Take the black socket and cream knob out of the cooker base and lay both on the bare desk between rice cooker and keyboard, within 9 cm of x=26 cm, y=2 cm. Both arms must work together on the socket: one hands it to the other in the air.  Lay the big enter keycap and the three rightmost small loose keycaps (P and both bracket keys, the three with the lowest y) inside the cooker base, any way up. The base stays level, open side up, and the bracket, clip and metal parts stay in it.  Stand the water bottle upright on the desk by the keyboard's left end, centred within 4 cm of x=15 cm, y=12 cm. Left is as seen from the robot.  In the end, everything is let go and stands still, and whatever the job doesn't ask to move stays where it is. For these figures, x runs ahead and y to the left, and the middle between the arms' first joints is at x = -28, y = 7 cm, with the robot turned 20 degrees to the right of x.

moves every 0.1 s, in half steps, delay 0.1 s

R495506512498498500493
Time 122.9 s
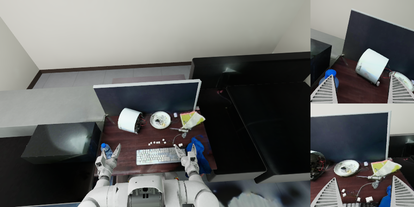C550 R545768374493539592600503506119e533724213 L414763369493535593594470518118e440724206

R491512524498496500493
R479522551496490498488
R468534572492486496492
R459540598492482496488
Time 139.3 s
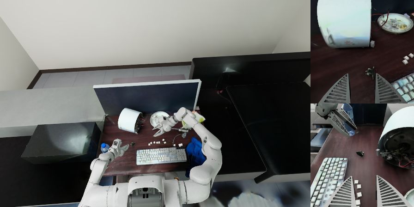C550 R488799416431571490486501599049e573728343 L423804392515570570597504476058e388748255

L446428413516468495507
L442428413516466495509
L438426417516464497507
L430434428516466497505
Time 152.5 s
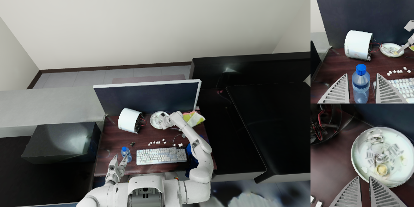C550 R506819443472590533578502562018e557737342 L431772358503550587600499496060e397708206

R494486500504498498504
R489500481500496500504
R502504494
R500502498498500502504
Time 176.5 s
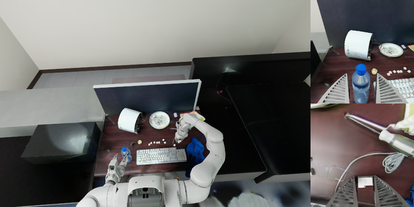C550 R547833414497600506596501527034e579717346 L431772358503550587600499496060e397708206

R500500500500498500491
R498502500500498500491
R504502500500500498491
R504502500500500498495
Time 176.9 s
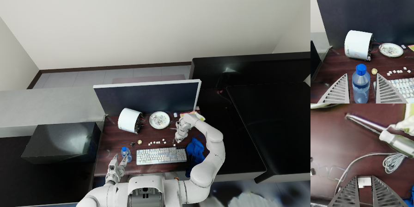C550 R547833414497600506596501527030e579717346 L431772358503550587600499496060e397708206

R500502498500500500495
R498498498498500500495
R498494498498500500506
R498488498
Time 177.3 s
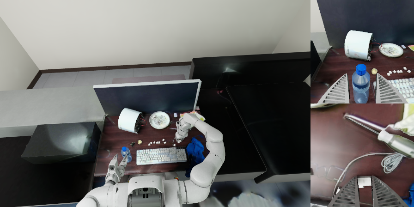C550 R547833414498600505596501527030e579717346 L431772358503550587600499496060e397708206

R500484500
R500488500
R500496500e506490500
Re506490500
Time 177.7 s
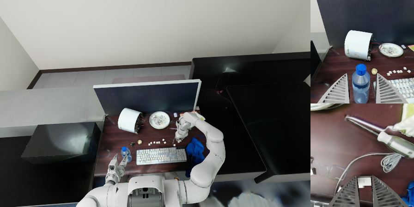C550 R547831414498600505596501527030e579716346 L431772358503550587600499496060e397708206

R498498504
R496498502
hold
hold
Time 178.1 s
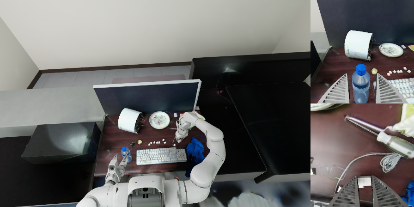C550 R547831414498600505596501527030e579714347 L431772358503550587600499496060e397708206

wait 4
R496494508
R491488514
R478478535506498502500
R467472552510498503500
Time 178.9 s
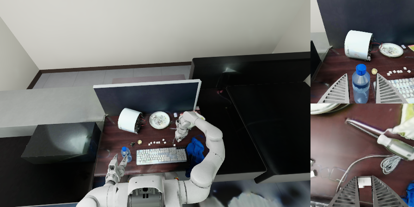C550 R545829417497600506596502527030e577714348 L431772358503550587600499496060e397708206

R456466584518498505500
R447464601526498507500
R440464609530498508500
R440468609532498508500
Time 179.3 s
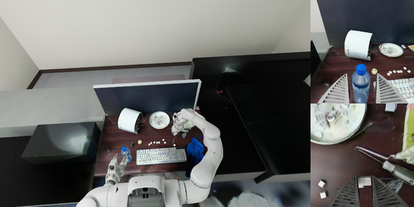C550 R535823435492597521596502528030e574713350 L431772358503550587600499496060e397708206

R436474609532498510500
R437482605532498510500
R441496597528498507500e458536502
R443506591526498507500e446542503
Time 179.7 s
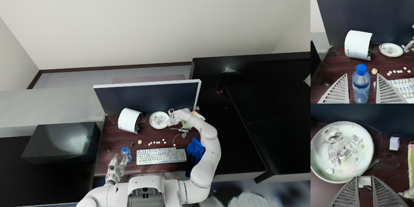C550 R523817458486590542596501529030e569716352 L431772358503550587600499496060e397708206

R455534562518498505500
R464544546512498503500
R479546527506498500500
R487544511
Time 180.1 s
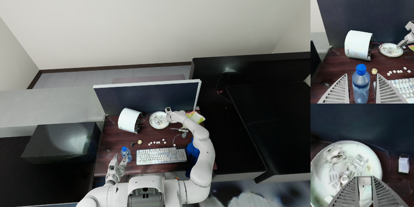C550 R516823468483585550595501530030e559722352 L431772358503550587600499496060e397708206

R496532502
R498520498
R500512498500500500514
R502508498500500498513
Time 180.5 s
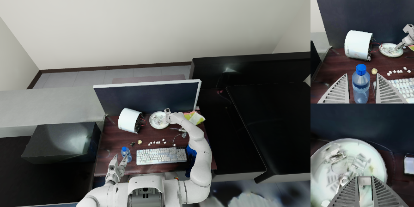C550 R516827469482585550595502530033e555724352 L431772358503550587600499496060e397708206

R502506498500500498508
R502506498
R502506498
R502504498
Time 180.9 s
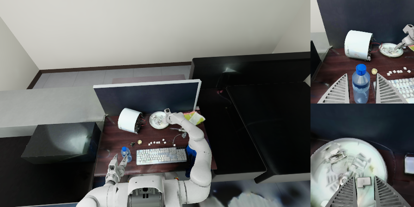C550 R516827469483585550595502530041e555724352 L431772358503550587600499496060e397708206

R502504498
R502504498
R504504498
R504504498
R504504498
R506504498
R506504498
R504502500
hold
